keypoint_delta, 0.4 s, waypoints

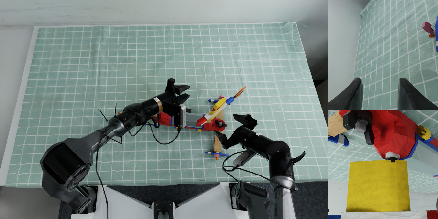R 230 776 232, -44 67 60, -80 2 -60, 93. L 82 739 352, 75 38 54, 3 80 -60, 29. Camera 928, 0 93 36, 100 0 0

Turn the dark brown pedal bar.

R505484468510507498502509494 L469491505470510529454526531
